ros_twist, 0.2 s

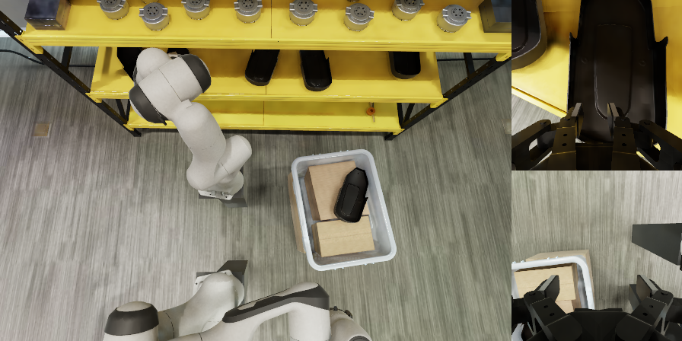R 338 -252 711, 0 -2 -100, -100 0 0, 85. L -230 737 503, -18 39 -90, 93 38 -2, 28. Camera 125 4 1648, 0 23 -97, 100 -2 0

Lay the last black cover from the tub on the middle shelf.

right_twist: {linear: {x: 0.000, y: 0.000, z: 0.000}, angular: {x: 0.00, y: 0.00, z: 0.00}}
right_gripper: {position: 0.085}
left_twist: {linear: {x: 0.096, y: -0.051, z: 0.009}, angular: {x: -0.08, y: 0.01, z: 0.03}}
left_gripper: {position: 0.028}
